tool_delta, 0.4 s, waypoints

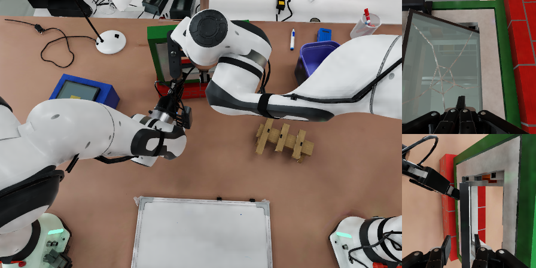R 8 654 509, -3 88 47, -9 -47 88, 38. L -57 755 536, 37 -1 93, 0 100 2, 0. Camera 927, 1 93 38, 100 -1 0

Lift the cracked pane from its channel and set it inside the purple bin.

R503502528499502500501 L500500500500500500499
